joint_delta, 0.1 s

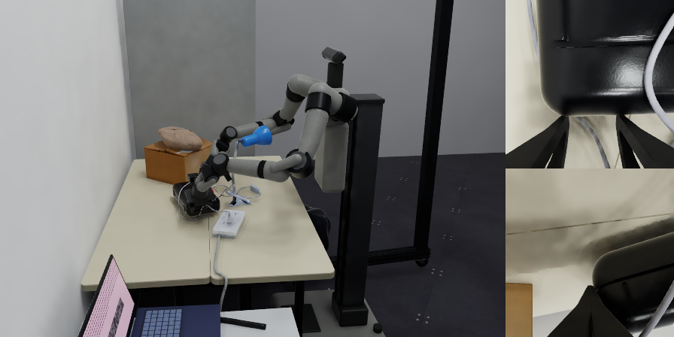R joints -13 43 -23 -107 -102 -44 -31, 519 -168 46, 55 19 -81, -4 98 20, 0. L joints -25 30 -31 -93 -17 38 -65, 528 105 46, 13 -41 -90, -96 -27 -1, 40. Camera 499 1796 828, -10 -93 -34, -99 11 0

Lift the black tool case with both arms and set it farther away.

R503482491490505502521500 L506481493493507482495499
